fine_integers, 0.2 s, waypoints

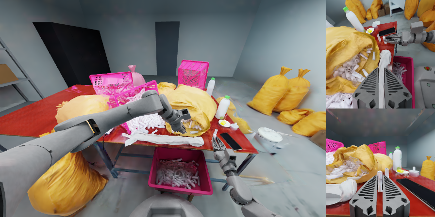R 552 -375 51, 100 -6 2, -6 -100 1, 17. L 530 -124 158, 30 -49 -82, -95 -12 -27, 18. Base. Camera 46 24 659, 83 0 -55, 0 -100 0
55202,-37487,5064,21670,-580,22099,1728,53034,-12391,15781,20672,-19650,8720,1842,0,0,0

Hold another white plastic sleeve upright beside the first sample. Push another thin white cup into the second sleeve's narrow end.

55204,-37678,4752,21741,-649,21981,407,53069,-12380,15784,20672,-19650,8720,1974,0,0,0
